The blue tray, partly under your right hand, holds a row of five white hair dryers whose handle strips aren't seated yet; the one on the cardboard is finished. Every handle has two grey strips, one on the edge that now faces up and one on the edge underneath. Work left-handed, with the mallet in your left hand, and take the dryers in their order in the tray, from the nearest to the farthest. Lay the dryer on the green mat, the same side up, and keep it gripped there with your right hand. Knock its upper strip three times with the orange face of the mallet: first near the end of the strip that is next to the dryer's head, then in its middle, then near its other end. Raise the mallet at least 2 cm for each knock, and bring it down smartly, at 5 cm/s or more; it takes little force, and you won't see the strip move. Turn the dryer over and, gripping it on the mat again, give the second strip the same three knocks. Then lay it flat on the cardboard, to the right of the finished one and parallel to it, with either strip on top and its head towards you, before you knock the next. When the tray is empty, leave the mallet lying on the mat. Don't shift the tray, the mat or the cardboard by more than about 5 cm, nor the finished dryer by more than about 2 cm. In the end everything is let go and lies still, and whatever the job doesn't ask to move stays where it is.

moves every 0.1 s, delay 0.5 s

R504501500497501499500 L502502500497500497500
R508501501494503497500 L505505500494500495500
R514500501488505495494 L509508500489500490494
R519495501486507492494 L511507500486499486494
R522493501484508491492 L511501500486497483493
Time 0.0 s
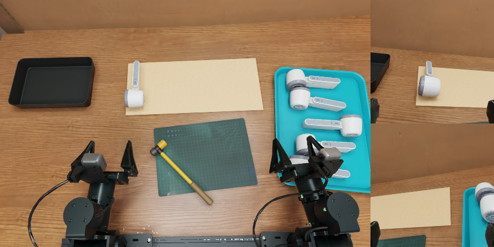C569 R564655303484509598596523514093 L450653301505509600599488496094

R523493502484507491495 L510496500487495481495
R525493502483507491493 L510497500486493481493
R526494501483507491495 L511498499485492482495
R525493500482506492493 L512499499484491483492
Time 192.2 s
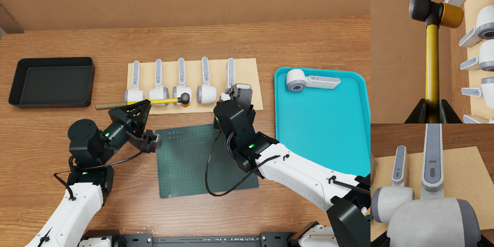C569 R531673341501555584600505495051 L474651326558519579501597476013

R491524507494494499490
R491522506495495500490
R491524505494496500490
R492525503494497500490
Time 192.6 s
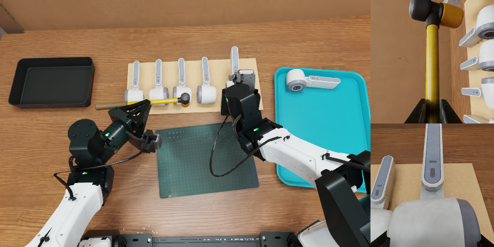C569 R535676351502555583600496500051 L474651326558519579501597476013

R492518502496497501490
R493515501496497502490
R493515500496497502490
R493516500496497501490
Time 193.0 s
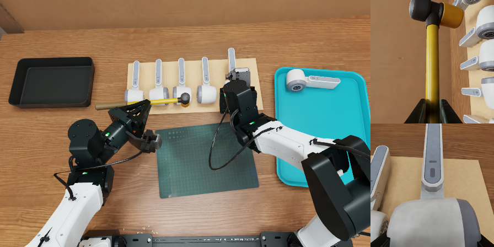C569 R535682354503558581600493502051 L474651326558519579501597476013

R493518499495497501490
R494518499495497501490
R494517500496497501490
R494515499496497502490
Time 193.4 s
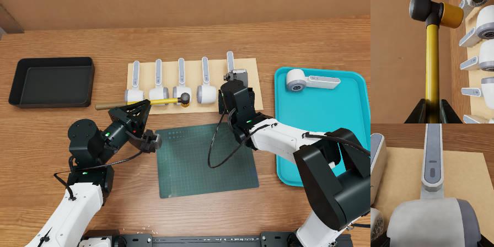C569 R535685354503560580600492502051 L474651326558519579501597476013

R494512498496497502490
R493509499497497502490
R493509499497497502490
R493509498497497502490
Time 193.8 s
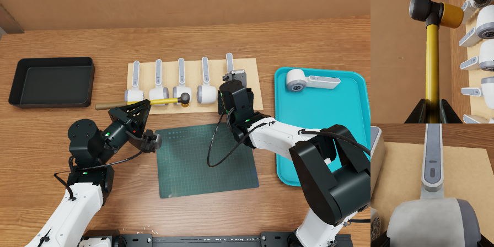C569 R535688355504562579600491502051 L473651327558519579501597476013

R494510498497497502490
R495509497497497502490
R496506498
R498503499
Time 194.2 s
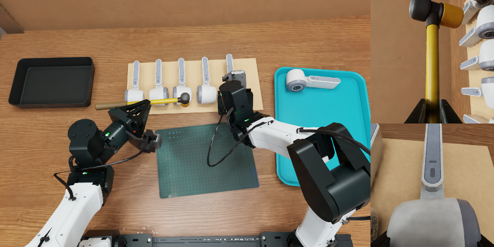C569 R535689355504562578600491502051 L473651327558519579501597476013

R499502499
R499502499
R499502499
R499502499
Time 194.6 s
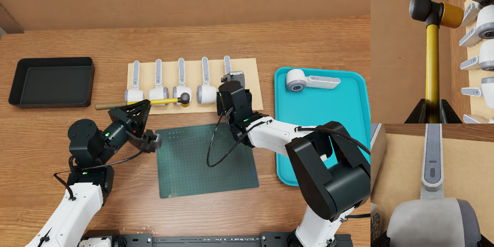C569 R533691355502564577600492504051 L473651327558519579501597476013

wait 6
R499501499500500500515
R500501499500500500515
R500501499500500500511
R502498500
R502498500
R503498500
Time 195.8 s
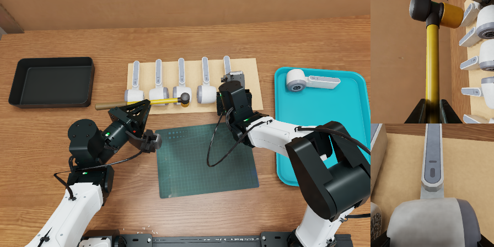C569 R533691355501564577600492505054 L473651327558519579501597476013

R502490501503502500500
R502482503504502501500
R501468503507502502500
R500455504510502504500
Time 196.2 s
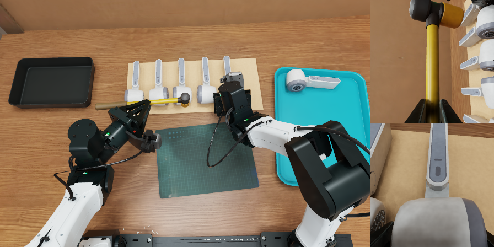C569 R532692354499565576600493506065 L473651327558519579501597476013

R501446503511501504500
R503447501510500503500
R510460499505496500500
R517471499501493496500
R526483501497488492500
R528489502494483490500
R528490503493479488500
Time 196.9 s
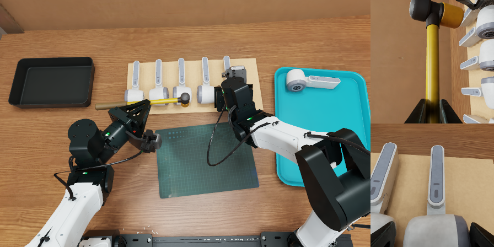C569 R532679356497557582600497506065 L473651327558519579501597476013

R525485506494477488500
R522480508495475489500
R522478509496474489500
R522480509496474489500
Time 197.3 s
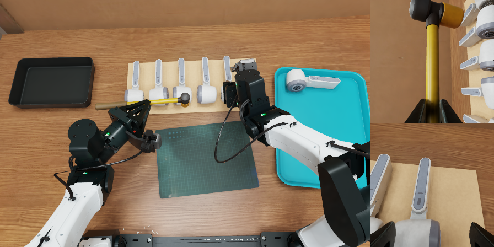C569 R541676355496563578599491512065 L473651327558519579501597476013

R522484508495474488500
R523489508494474488500
R524495508493474488500
R526497507492474488500 L497505496500501500490
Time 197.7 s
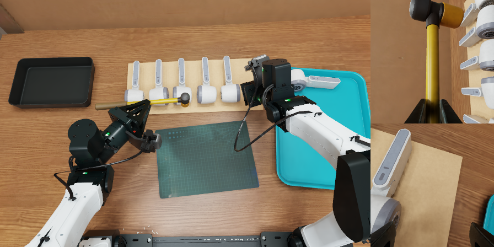C569 R553677356492574567593482531065 L473651327558519579501597476013

R527497508493474488500 L494510492501503500490
R527495509494474488500 L491519485501506500490
R528496508493475487500 L490531476499509500490
R528497508493475487500 L491541468497511501490
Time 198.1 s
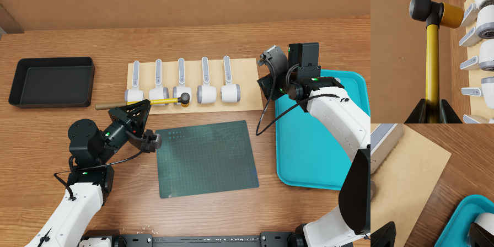C569 R564674358488582556582476552065 L473651327558519579501597476013

R529497509493475487500 L493541465498513501490
R532498508493476487500 L497534468499513501490
R534499508493476486500 L501529470499513500490
R536502507492477485483 L505520476499511500490
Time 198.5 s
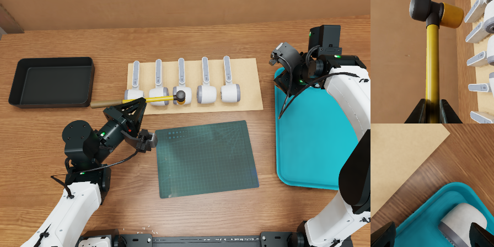C569 R574674359489590542566475571065 L469652326558515580501598481013

R536504507492477485483 L507515480498508499490
R526504505494483489491 L508511484498506499490
R524504504495484490500 L507512485497504499490
R522503502495486491500 L505512486497503499490
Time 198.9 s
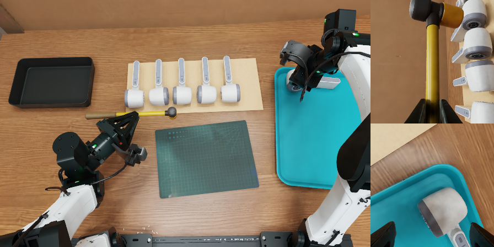C569 R584673361491595529546478586065 L464660321563515576499598481013

R522504502495487491500 L505512487497503499490
R520505501495489492500 L504508490498503499490
R517505500495491493500 L502504494
R514504500496492495500 L501502497
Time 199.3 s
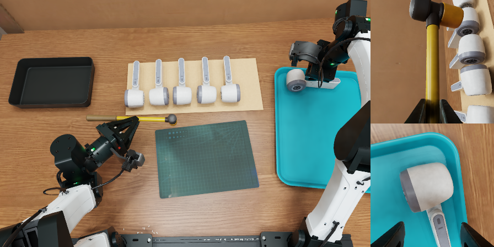C569 R593674363498598521528480594049 L465661319567514573498598482013

R513504500496493495500 L501502499
R513504499496493495500
R513505499496494495500
R513505499496494496500
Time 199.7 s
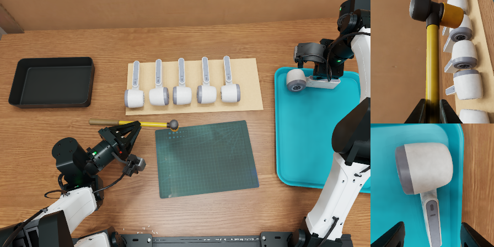C569 R598675364503599517516483597049 L466663316569515571498598480013

R511504499497496497500
R508503498498497498500
R505503498498498498500
R503502498
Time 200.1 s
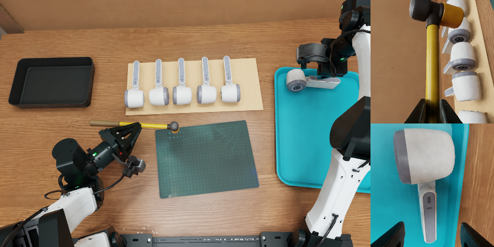C569 R601675364506599514509485598049 L466664316569515571498598480013

R503502498
R502503498
R502503498
R501502498
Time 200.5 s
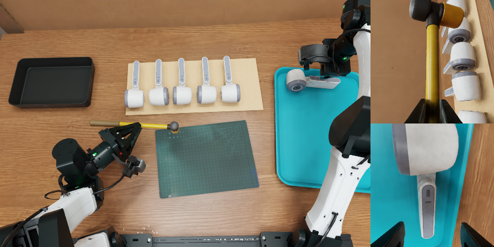C569 R603676365507599513506486599049 L466664316569515571498598480013

hold
hold
hold
R501506500499501501500
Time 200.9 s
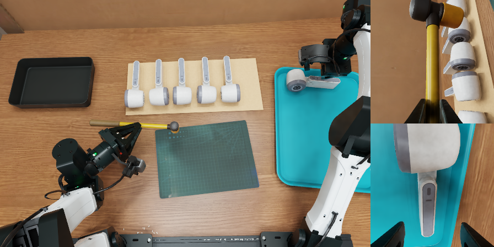C569 R603676364508599512505487599049 L466664316569515571498598480013

R501513500498501501500
R501524501496501502500
R500530501495501502500
R499523501497501502500
R499519502498501502500
R499515502498502501500
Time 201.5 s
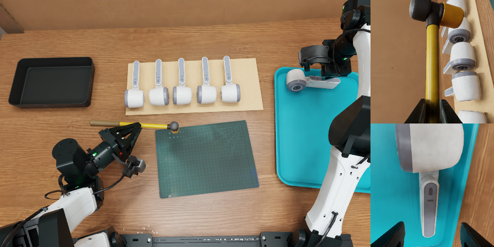C569 R604678364508599511505489599049 L466664316569515571498598480013

R500519502498502501500
R500518502498501501500
R499513501
R500510502500501501500
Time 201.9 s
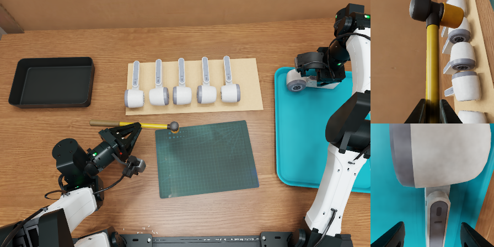C569 R604686363507600505505495600049 L466664316569515571498598480013

R500509502
R499512500498501501500
R499513500
R499512502499501501500
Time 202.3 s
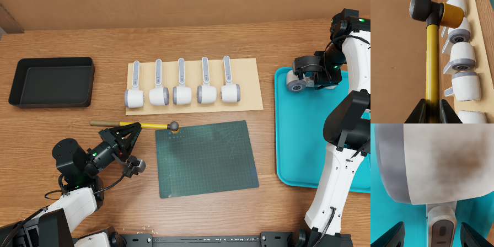C569 R604692363506600501505498600049 L466664316569515571499598480013

R499506502
R499502503
R499500503
R499500504
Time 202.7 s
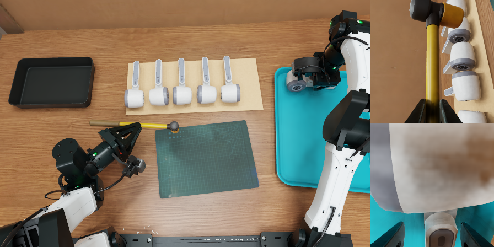C569 R604694363506600500506500600049 L466664316569516571499598480013

R499500503
R499500503
R499500502
R499500502
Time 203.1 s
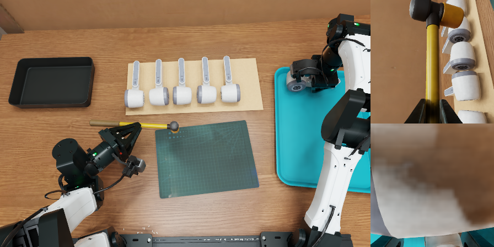C569 R604696363506600499506500600049 L466664316569516571499598480013

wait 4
R499500500500500501460
R499500500500500501460
R499500500500500501474
R499500500500500500480
R499500500500500500480
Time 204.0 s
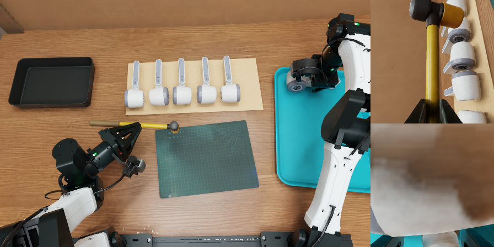C569 R604696363506600500506500600049 L466664316569516571499598480013

R499500499500500500480
R499495499
R499490499501500500490
R499477501504500499490
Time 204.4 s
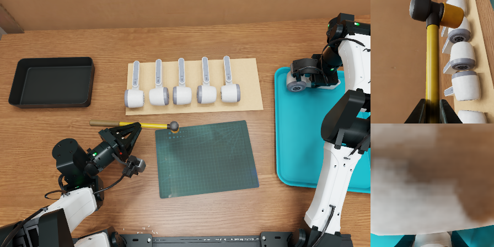C569 R604696364505600500507500600021 L466664316569516571499598480013

R499465501506500499490
R498453500508501498490
R497442499510503498490
R490443495510508498490
R484452490508513499490
R478465484505520500490
R471475483503523501490
R467479482502526501490
R468478482503528501490
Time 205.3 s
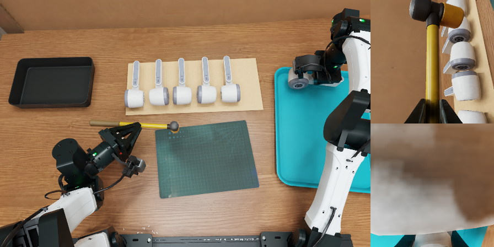C569 R604687363506600505510495599021 L466664316569516571499598480013

R470478482504529500490
R472478481504530500490
R472479481504530500490
R471482481503530500490
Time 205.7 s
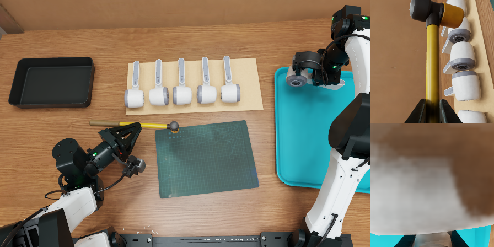C569 R597683357506600502530496595021 L466664316569516571499598480013

R471483481503529501490
R470483480503529501490
R470483480504530501490
R470483481504530501490
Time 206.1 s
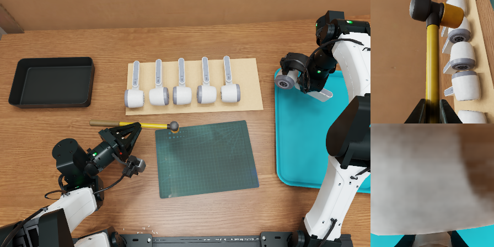C569 R587681351505600499555498583021 L466664316569516571499598480013

R469484481504530502490
R470485480504530502490
R470486479503530502490
R469485480503530502490
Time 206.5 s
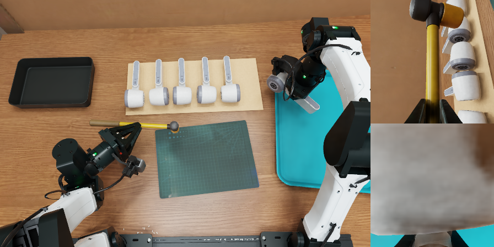C569 R578681344504600496576500565021 L466664316569516571499598480013

R469486480503530502490
R469487480504530502490
R470487479503530502490
R471487479503530502490
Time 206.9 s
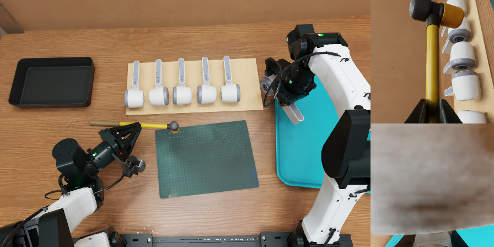C569 R569680338502600494591501541021 L466664316569516571499598480013

R471488479503530503490
R470489479503530503490
R469492477503528503490
R468496477503527503490
